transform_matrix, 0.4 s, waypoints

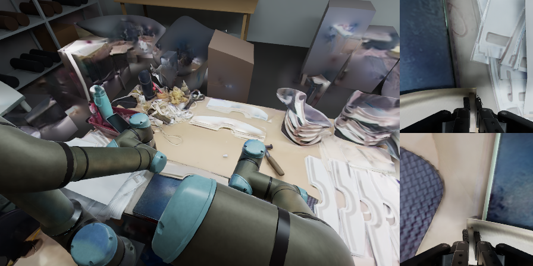R 388 -168 42, 0 0 -100, -12 99 0, 9. L 407 276 40, 1 0 -100, 18 98 0, 9. Camera -68 -112 866, 66 20 -72, 29 -96 0
right matrix: -0.993 -0.120 -0.003 0.388 -0.120 0.993 -0.002 -0.168 0.003 -0.001 -1.000 0.042; gripper: 0.009
left matrix: -0.984 0.179 0.008 0.407 0.179 0.984 0.001 0.276 -0.008 0.002 -1.000 0.040; gripper: 0.009

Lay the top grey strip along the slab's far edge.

right matrix: -0.993 -0.120 -0.005 0.389 -0.120 0.993 -0.002 -0.168 0.005 -0.001 -1.000 0.056; gripper: 0.028
left matrix: -0.984 0.179 0.017 0.407 0.179 0.984 0.001 0.275 -0.017 0.005 -1.000 0.051; gripper: 0.028
